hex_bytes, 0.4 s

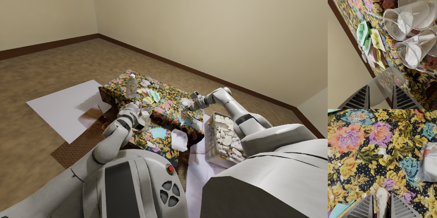R 331 631 675, -32 88 36, 75 0 66, 25. L -67 515 530, 2 40 92, -55 77 -32, 34. Base. Head -26 48. Camera 766, 17 69 71, 97 -24 0

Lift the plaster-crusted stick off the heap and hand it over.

7F880D80B7F48067F9F12800800800800800800B2D800800800800800
